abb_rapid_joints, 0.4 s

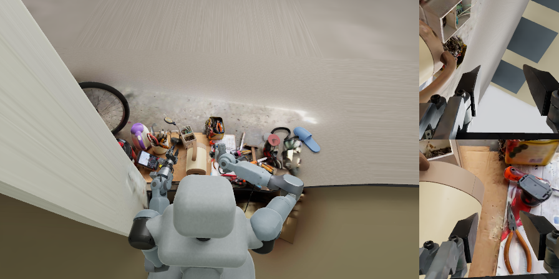R joints -8 53 -51 98 98 -21 48, 578 -43 171, 62 23 -75, 25 -96 -9, 46. L joints 77 -90 -38 -116 -116 5 -29, 540 203 273, 96 -17 -24, 28 36 89, 44. Camera -110 -4 1421, 53 -1 -85, 3 -100 3
T_ROB_R: MoveAbsJ [-8.2,52.9,-51.0,98.2,97.7,-21.3,48.0], vmax, fine, tool0;
T_ROB_R: g_MoveTo 45.6;
T_ROB_L: MoveAbsJ [77.0,-90.2,-38.5,-115.9,-116.2,5.4,-28.7], vmax, fine, tool0;
T_ROB_L: g_MoveTo 44.3;

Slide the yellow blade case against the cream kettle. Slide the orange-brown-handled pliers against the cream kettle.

T_ROB_R: MoveAbsJ [-10.6,53.0,-56.0,91.3,87.9,-16.6,39.5], vmax, fine, tool0;
T_ROB_R: g_MoveTo 39.5;
T_ROB_L: g_MoveTo 43.8;
